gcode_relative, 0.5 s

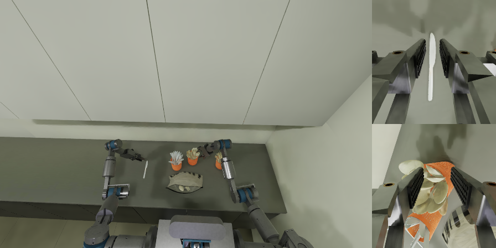R 665 -45 139, 36 26 -90, -70 -56 -44, 40. L 632 445 72, 24 -39 -89, 7 -91 41, 21. Camera -41 18 1283, 67 4 -74, 5 -100 -1

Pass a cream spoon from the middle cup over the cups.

T1 G91 G1 X0.8 Y3.1 Z-3.1 A0.1 B0.1 C0.0 S39.6
T2 G91 G1 X0.0 Y0.0 Z0.0 A0.0 B0.0 C0.0 S22.2
